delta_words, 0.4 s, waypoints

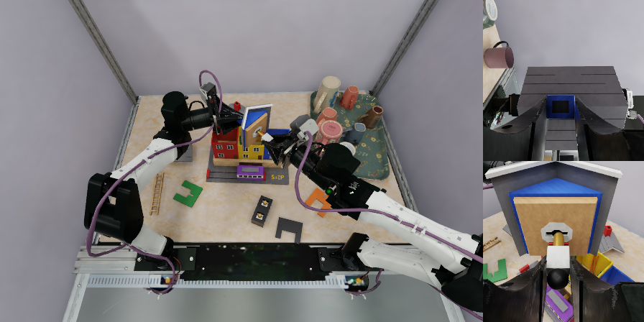R 58 543 375, -70 -5 72, 72 0 70, 22. L -16 543 450, 97 -1 24, 0 -100 -3, 24. Camera 863, -3 87 50, 100 3 0

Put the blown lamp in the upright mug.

R right 6 down 1 away 4 cw 2 close 22 L left 17 down 2 away 26 tipnear 1 ccw 7 close 24
